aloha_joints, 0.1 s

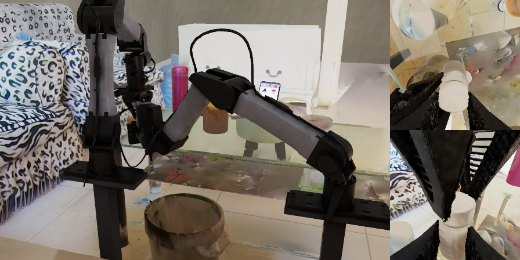R joints 72 158 104 48 36 3, 302 322 30, 81 58 -9, 58 -81 2, 28. L joints 9 100 71 -60 2 -69, 311 327 69, 3 -3 -100, 98 -22 3, 33. Camera -756 -209 412, 90 29 -32, 31 -95 0
[0.161, 1.740, 1.248, -1.051, 0.030, -1.198, 0.35, 1.258, 2.751, 1.811, 0.832, 0.628, 0.054, 0.30]

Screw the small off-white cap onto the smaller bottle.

[0.152, 1.785, 1.252, -1.078, 0.000, -0.726, 0.00, 1.258, 2.751, 1.811, 0.832, 0.628, 0.054, 0.00]
